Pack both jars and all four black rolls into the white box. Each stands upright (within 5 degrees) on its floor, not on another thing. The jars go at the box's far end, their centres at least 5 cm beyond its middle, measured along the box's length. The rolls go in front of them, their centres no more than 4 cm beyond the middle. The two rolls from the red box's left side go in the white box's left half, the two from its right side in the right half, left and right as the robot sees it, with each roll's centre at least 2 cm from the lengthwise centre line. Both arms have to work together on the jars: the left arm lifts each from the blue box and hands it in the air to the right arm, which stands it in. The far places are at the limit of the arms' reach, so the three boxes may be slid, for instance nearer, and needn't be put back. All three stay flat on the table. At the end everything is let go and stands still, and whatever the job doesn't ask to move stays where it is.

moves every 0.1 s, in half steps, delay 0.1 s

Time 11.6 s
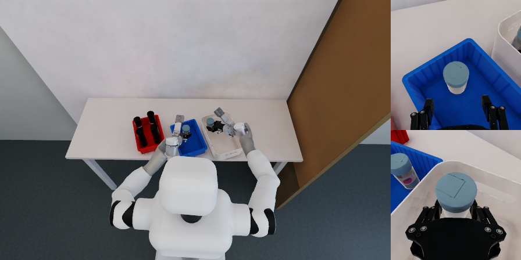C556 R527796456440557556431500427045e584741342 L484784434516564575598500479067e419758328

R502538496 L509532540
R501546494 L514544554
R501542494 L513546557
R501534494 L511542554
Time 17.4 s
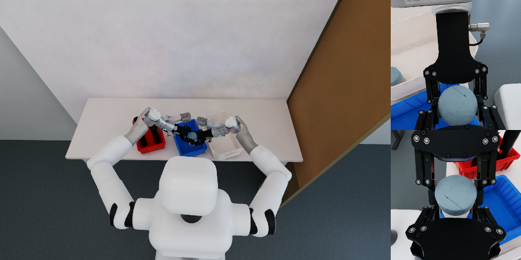C556 R498773413418557503496500400045e594731342 L500764412577564497496500400049e401720349

L497498500500500500520
L498498501500500500516
hold
R518500502500502500490 L482488503500496500500
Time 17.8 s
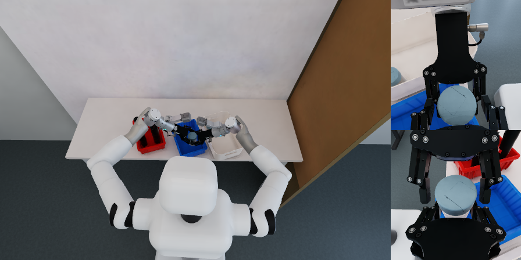C556 R498773413418557503496500400045e594731342 L500764411577564497496500400067e400720349

R538500505500506500490 L465478503500494500500
R563500524500522500490 L444474507500476497500
R575500540500536500490 L434476510502462496500
R572502550498544501490 L435492504500454497500
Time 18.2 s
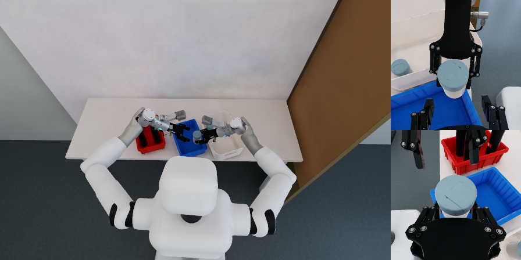C556 R507773417419558512485501401045e598731339 L492760413577563507508500400067e394719344

R558502552498548501490 L445502502500452497500
R548502552500548500490 L453510499500454497500
R546500551501546502490 L457514501500454497500
R544500549500546503490 L461516500502452496500
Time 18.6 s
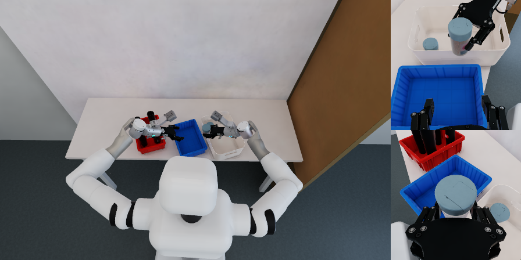C556 R519773429428558539452501412045e603734332 L482759415572561534542501409067e384720330

R547502550498548501490 L462518498502452496500
R546500551498548501490 L463518496500454497500
R541500552500548503490 L463518499500454497500
R541504552500548503490 L463516499503452498500
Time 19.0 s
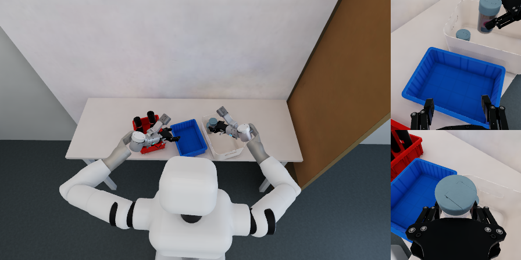C556 R530773441447558562424501435045e602739329 L473762417557558558571500430067e380723321

R543508551500546503490 L463516499503452498500
R546530555500546503490 L466516497502454499500
R551552559498546501490 L468514500503454498500
R539586541497530502490 L470514499502454496500
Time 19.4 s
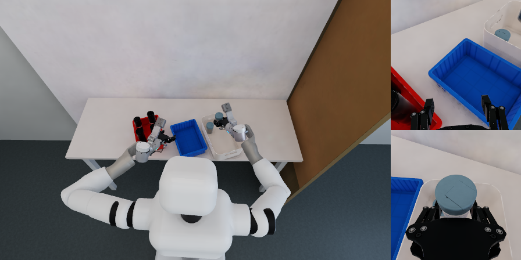C556 R540776452471557577407501464045e594746330 L464765418533556576592502460067e381729317

R527604528498514501490 L470516499502454496500
R521596512 L470514502503452498500
R510572503 L470514502503452498500
R504534502 L471518501503454498500
